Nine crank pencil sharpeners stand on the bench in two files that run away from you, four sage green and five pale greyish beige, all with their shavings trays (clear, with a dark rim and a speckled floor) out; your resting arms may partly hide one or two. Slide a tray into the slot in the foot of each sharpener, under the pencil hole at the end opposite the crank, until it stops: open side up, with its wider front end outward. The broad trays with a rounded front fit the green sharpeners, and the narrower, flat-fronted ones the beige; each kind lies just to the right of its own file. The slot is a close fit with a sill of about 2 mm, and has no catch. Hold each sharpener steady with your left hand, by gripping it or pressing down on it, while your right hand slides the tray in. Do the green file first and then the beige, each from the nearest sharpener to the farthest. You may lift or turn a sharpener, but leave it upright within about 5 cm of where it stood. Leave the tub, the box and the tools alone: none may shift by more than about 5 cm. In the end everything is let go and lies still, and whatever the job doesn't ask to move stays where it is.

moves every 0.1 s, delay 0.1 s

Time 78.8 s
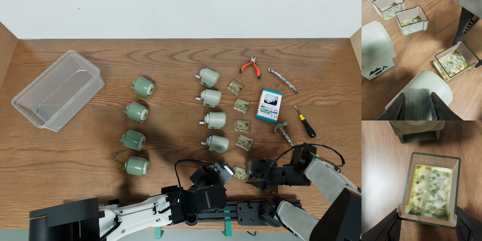C570 R557693263437577507516504599047 L531678266558563551565502424024

R499503496 L482531491495502511500
R500502497 L482531491495502511500
L482531491495502511500
L482531491495502511500
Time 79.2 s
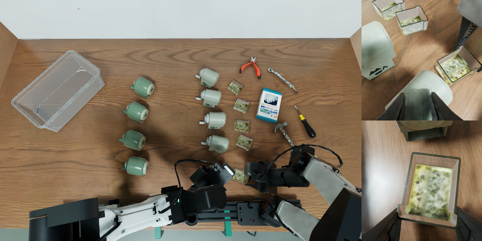C570 R556694262438578506516506599047 L531678266558563551565502424024

L482531491495502511500
L482531491495502511500
R497500501 L482531491495502511500
R494501501500501501490 L482531491495502511500
R492501501499502501490 L482531491495502511500
R490500501498503502490 L482531491495502511500
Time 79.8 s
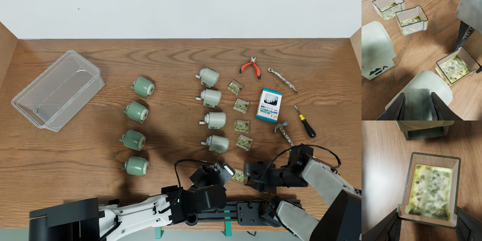C570 R556695262439579506516505599047 L531678266558563551565502424024

R489499502498504503490 L482531491495502511500
R488499503498505504490 L482531491495502511500
R490499502498504504490 L482531492495502511500
R490498501498503503490 L482531491495502511500
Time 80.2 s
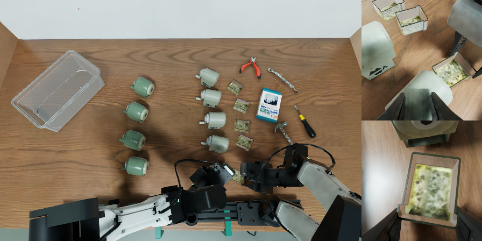C570 R553695262438578506517506598047 L531678266558563551565502424024

R490499500499501502490 L482531491495502511500
R489499500 L482531491495502511500
R491499499499501502490 L482531491495502511500
R492497500499502504490 L482531491495502511500
